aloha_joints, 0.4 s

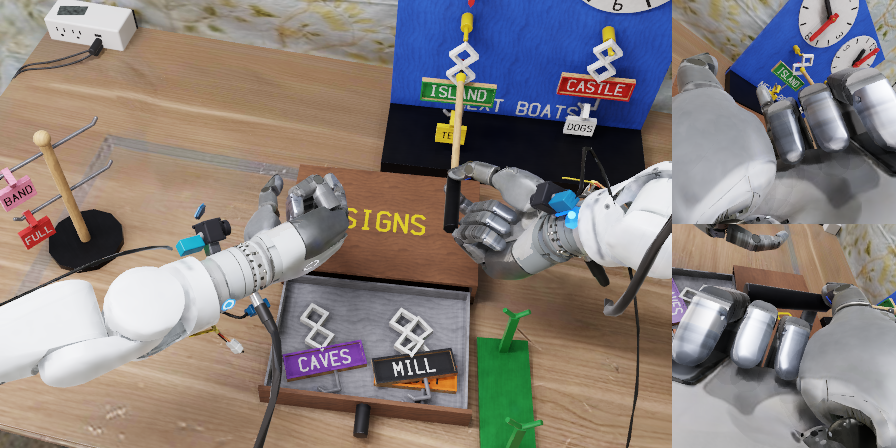R joints 30 -51 -107 -94 158 -17 -28, 635 -33 195, 46 89 -1, 15 -7 99, 12, tips -38 -150 230, -39 -171 232, -15 -140 134, 6 -140 130, 26 -146 123. L joints 18 64 72 -111 139 5 -8, 622 144 169, 97 25 0, 25 -97 0, 49, tips -46 142 226, -46 202 227, -16 156 126, 5 157 121, 24 162 112. Camera 36 -18 883, 59 12 -80, 20 -98 0
[0.316, 1.114, 1.256, -1.937, 2.419, 0.084, -0.145, 0.52, -0.046, 0.142, 0.226, -0.046, 0.202, 0.227, -0.016, 0.156, 0.126, 0.005, 0.157, 0.121, 0.024, 0.162, 0.112, 0.521, -0.892, -1.872, -1.633, 2.760, -0.292, -0.484, 0.12, -0.038, -0.150, 0.230, -0.039, -0.171, 0.232, -0.015, -0.140, 0.134, 0.006, -0.140, 0.130, 0.026, -0.146, 0.123]

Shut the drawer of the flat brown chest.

[0.316, 1.114, 1.256, -1.937, 2.419, 0.084, -0.145, 0.55, -0.046, 0.142, 0.226, -0.046, 0.202, 0.227, -0.016, 0.156, 0.126, 0.005, 0.157, 0.121, 0.024, 0.162, 0.112, 0.494, -0.857, -1.832, -1.557, 2.769, -0.331, -0.489, 0.00, -0.039, -0.149, 0.230, -0.039, -0.171, 0.232, -0.015, -0.140, 0.134, 0.006, -0.140, 0.130, 0.026, -0.146, 0.123]
